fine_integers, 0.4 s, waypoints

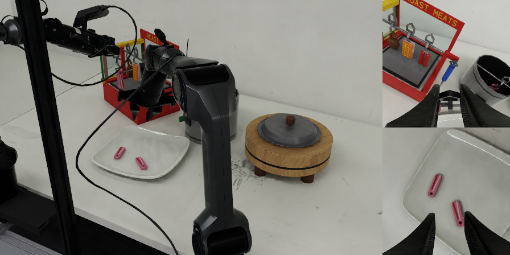R 285 73 160, 20 44 -88, 66 -72 -21, 30. L 380 230 279, 86 -18 -48, -2 -95 32, 21. Camera -546 -541 711, 76 42 -50, 49 -87 0
28543,7332,16015,-25778,-9246,-4891,2974,37982,23012,27884,24697,1987,14017,2076

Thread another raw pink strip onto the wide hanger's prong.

27130,6803,10364,-25762,-12104,-5576,3058,37980,23009,27881,24698,1986,14016,0
